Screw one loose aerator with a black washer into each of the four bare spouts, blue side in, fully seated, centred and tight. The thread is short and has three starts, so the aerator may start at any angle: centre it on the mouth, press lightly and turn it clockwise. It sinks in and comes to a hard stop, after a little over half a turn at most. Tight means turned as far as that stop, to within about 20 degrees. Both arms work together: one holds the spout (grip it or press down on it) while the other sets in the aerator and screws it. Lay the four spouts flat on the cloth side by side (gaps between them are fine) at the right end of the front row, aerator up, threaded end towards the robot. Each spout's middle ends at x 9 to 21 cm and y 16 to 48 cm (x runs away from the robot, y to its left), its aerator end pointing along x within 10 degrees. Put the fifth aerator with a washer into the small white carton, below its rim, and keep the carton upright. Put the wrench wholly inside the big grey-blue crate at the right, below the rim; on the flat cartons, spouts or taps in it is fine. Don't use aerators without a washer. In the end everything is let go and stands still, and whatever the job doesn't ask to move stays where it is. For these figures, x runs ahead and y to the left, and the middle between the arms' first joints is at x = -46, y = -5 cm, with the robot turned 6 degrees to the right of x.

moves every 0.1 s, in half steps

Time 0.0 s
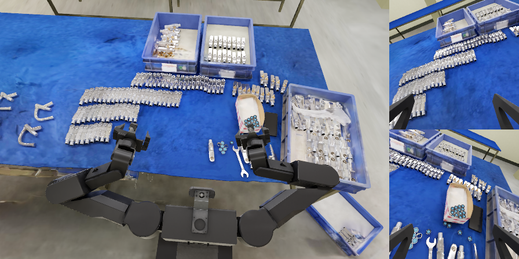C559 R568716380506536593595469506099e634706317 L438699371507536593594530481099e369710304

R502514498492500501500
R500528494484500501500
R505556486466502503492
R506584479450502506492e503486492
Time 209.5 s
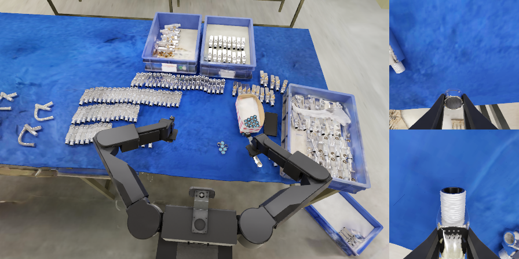C559 R588794381500600498588500547028e631716324 L466776395499600500598501478023e410698355

R426486502504428500490
R430492498500430500490
R432492497502430498490
R432490503504430498490e460474545
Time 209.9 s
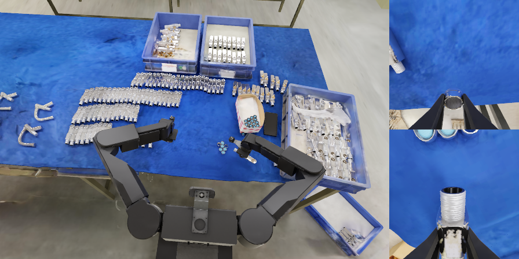C559 R572793380499600499552502585028e625714331 L466776395499600500598501478023e410698355

R432488503502432500490e454472548
R438490507504432496490
R439494509504434498490
R436494507502434500490
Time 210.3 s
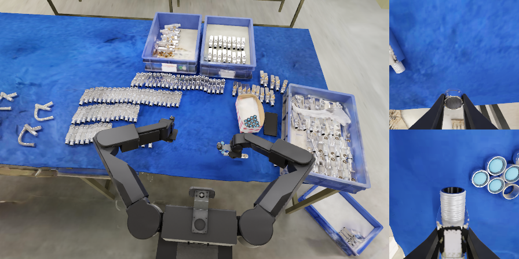C559 R558793379499600498503502600028e615711341 L466776395499600500598501478023e410698355

R437492509504432500490
R437492509504434498490
R433492509504434500490
R429490512504432502490
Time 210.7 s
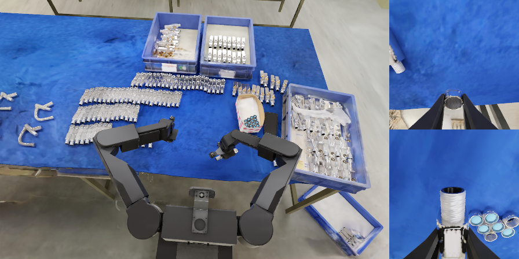C559 R545792379501600499453501588028e604712349 L466776395499600500598501478023e410698355

R428494508502434502490
R428498506502434502490
R424504498498434502490
R421504494498434504490e442560527
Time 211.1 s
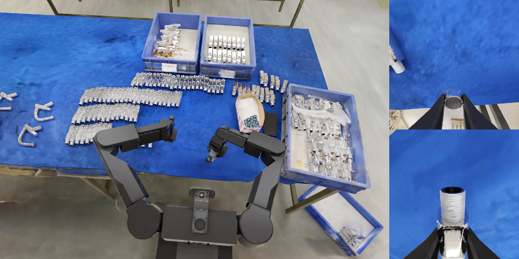C559 R533793380502600501416501555028e592717356 L466776395499600500598501478023e410698355

R415502497498434506490e434502527
R419494488500430504490
R420486484504420500490
R439488489507420491490e393376513
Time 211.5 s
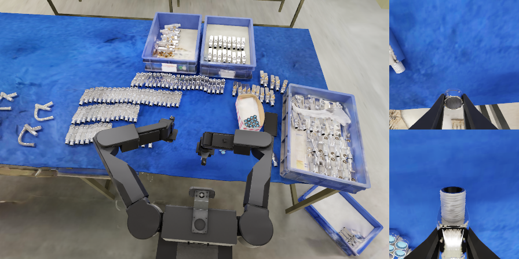C559 R515793379495600499400495509028e576709360 L466776395499600500598501478023e410698355

R449502492505428492490e400412504
R469516494503450492490
R480528496502468496490
R492524501502484498490
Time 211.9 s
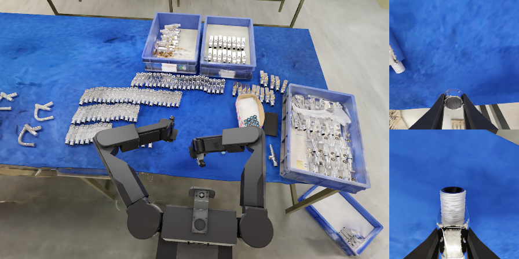C559 R507796378498600500403498475028e563700361 L466776395499600500598501478023e410698355

R504520500
R502510502e508522503
R502506504e510518503
R496504496
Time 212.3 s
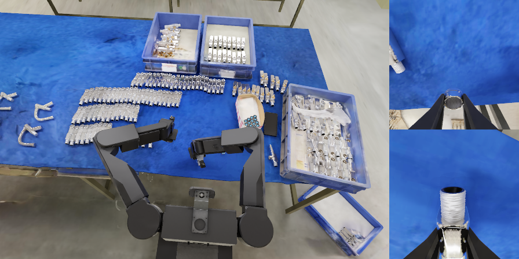C559 R507798378500600500404500474028e562702361 L466776395499600500598501478023e410698355

hold
hold
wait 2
R502498504
hold
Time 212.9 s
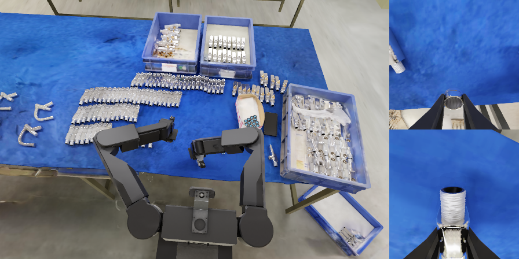C559 R507798378499600500403499474028e563703362 L466776395499600500598501478023e410698355

hold
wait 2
R502508500 L500500500500500500490
R502514500
R502518502
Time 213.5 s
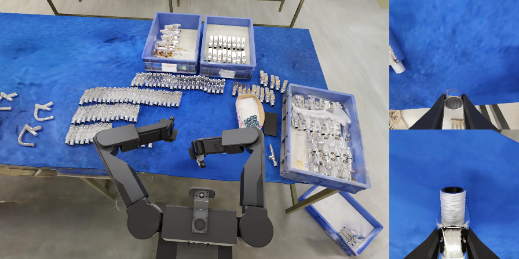C559 R507798378499600500403499474028e563703362 L466776395499600500598501478023e410698355

R502522502
R502522502e506530504
R502518502e506530504
R500514498
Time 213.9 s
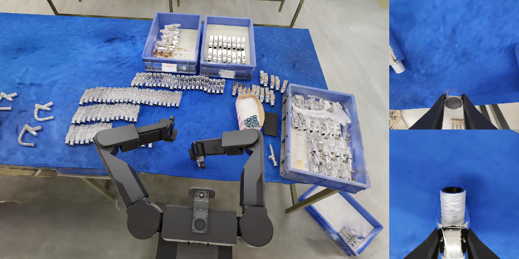C559 R508802378499600500403499474028e564708362 L466776395499600500598501478023e410698355

R500508502
R498502506
R500500506
R500500506502502500515
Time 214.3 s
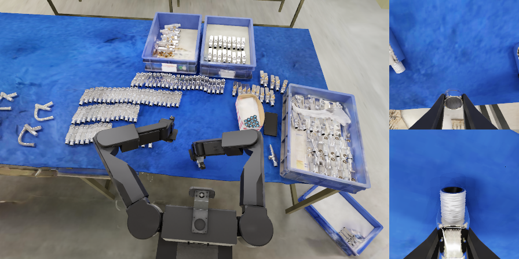C559 R508803378499600500403499474029e564709362 L466776395499600500598501478023e410698355

R500500504500500500515
R498500502500500500511
R502502504
hold
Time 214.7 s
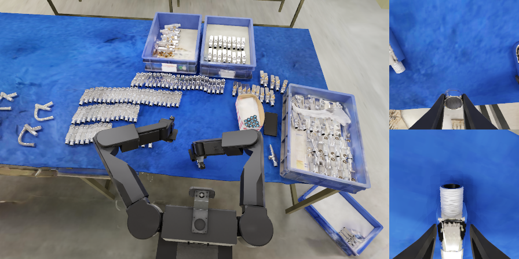C559 R507803378499600499403499474041e565709362 L466776395499600500598501478023e410698355

R502500504
R505496492520500504500
R508492477541500509500
R507498439537494513500 L514504499498498498490
R499512418531490514500 L526508498498496498490
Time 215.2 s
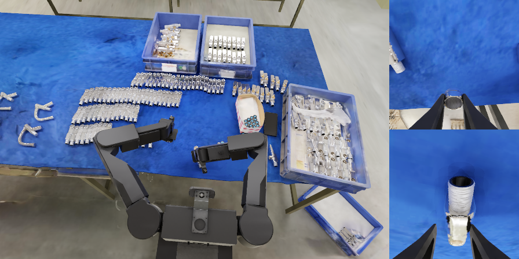C559 R510800379495595532403502478041e573716361 L466776395499600499598500480023e411699356

R496516424529492514500 L562522497494490498490
R495512438527494512500 L596530494492488499490
R494512452517494509500e513556491 L618534493492490499490e589560553
R491508467509494507500e504524496 L612532493492486499490e584566545
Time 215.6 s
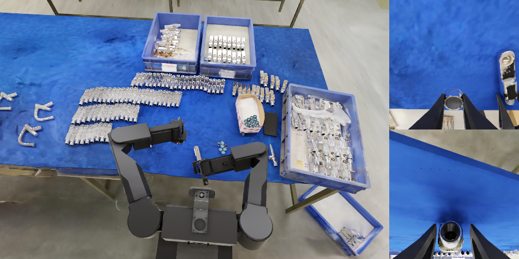C559 R510803370488587547403499476041e578732359 L481782394500600495600500491023e422706363

R499498488504496502500 L606536496492484497490
R500498494 L606534494490484497490
R502500494 L588532497494488496490
R500500494 L566536497496494498490
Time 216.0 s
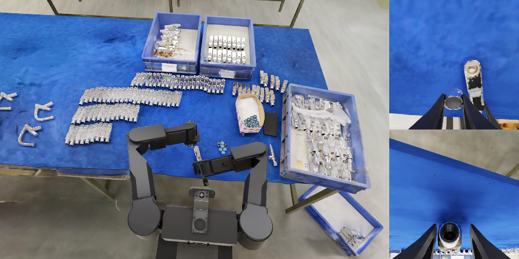C559 R510803369487587548403499476041e578732359 L498789394502600491600498501023e436716369

R500500494500498500493e490476505 L538534495
R500500494500498500493e489470507 L526530496e520538504
R504496504504498496486 L520518496e512530501
R498496500502498498486 L519516490
